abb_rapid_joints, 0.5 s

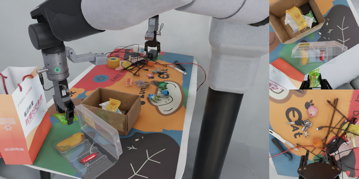R joints 68 76 -87 -86 0 10 71, 377 -438 88, 0 0 -100, 100 1 0, 55. L joints -110 51 134 -77 -14 -14 -67, 466 360 162, 1 1 -100, -86 52 0, 28. Camera 117 814 570, 25 -83 -50, -96 -28 0
T_ROB_R: MoveAbsJ [67.5,75.8,-87.2,-86.3,0.0,10.1,70.7], vmax, fine, tool0;
T_ROB_R: g_MoveTo 54.6;
T_ROB_L: MoveAbsJ [-110.4,51.3,134.0,-76.8,-14.2,-14.1,-66.6], vmax, fine, tool0;
T_ROB_L: g_MoveTo 27.6;

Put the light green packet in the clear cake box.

T_ROB_R: g_MoveTo 55.4;
T_ROB_L: MoveAbsJ [-97.0,50.0,128.9,-75.2,-8.8,-10.4,-59.4], vmax, fine, tool0;
T_ROB_L: g_MoveTo 20.7;
